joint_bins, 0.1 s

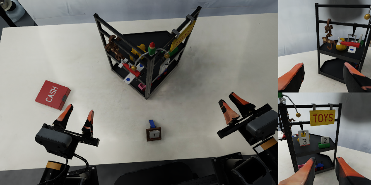R joints 21 26 -25 -12 17 12, 208 -204 326, 91 39 -18, 39 -92 -1, 34. L joints -10 19 -21 -33 19 33, 214 225 304, 93 -34 -14, -34 -94 0, 60. Camera 73 59 874, 31 -2 -95, -8 -100 -1

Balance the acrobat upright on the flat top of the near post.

done
